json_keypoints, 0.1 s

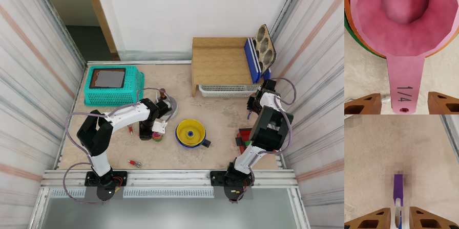R 361 -466 59, 31 -14 -94, -42 -91 -1, 13. L 218 126 58, -2 25 -97, -100 -8 0, 37. Camera -168 -28 960, 48 1 -88, 0 -100 -1
{"right": {"points": [323.8, -450.1, 172.2, 368.4, -451.4, 59.6, 354.6, -481.3, 59.3]}, "left": {"points": [219.9, 96.1, 174.2, 189.4, 124.2, 58.0, 246.4, 128.5, 58.1]}}

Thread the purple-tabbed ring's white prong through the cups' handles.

{"right": {"points": [327.9, -449.1, 156.4, 367.3, -455.8, 42.8, 358.9, -473.9, 42.7]}, "left": {"points": [220.0, 96.3, 174.3, 189.1, 124.1, 58.1, 246.8, 128.5, 58.2]}}
